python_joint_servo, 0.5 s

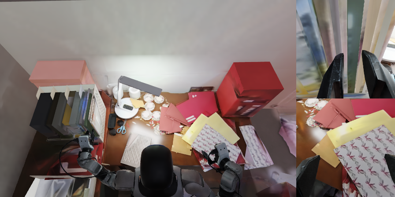R joints 28 -38 -70 -46 35 67 67, 164 -281 177, 76 33 -57, 37 -93 -4, 82. L joints -10 23 64 -22 0 42 -61, 268 374 168, 99 4 -12, 4 -100 -2, 20. Camera -91 22 1084, 53 2 -85, 0 -100 -2
right.servo_j([0.487, -0.657, -1.229, -0.803, 0.606, 1.173, 1.175])
right.gripper.move(0.082)
left.servo_j([-0.182, 0.396, 1.119, -0.379, -0.002, 0.739, -1.057])
left.gripper.move(0.020)

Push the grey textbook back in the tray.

left.servo_j([-0.155, 0.360, 1.169, -0.399, -0.033, 0.703, -1.082])
left.gripper.move(0.019)
